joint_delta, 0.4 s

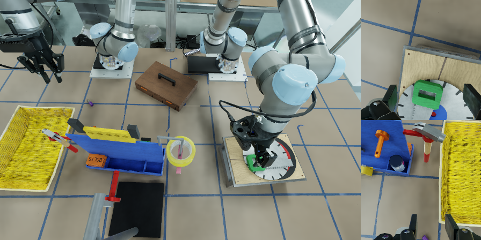R joints 55 -116 120 -111 -77 -38, 420 -427 314, 34 3 -94, 9 -100 0, 39. L joints -88 -110 -81 -68 93 77, 684 277 266, 18 5 -98, -95 -25 -19, 83. Camera 860 13 813, -48 5 -87, 1 100 5

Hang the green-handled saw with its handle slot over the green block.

R500500500500500500499 L546426543423567652501
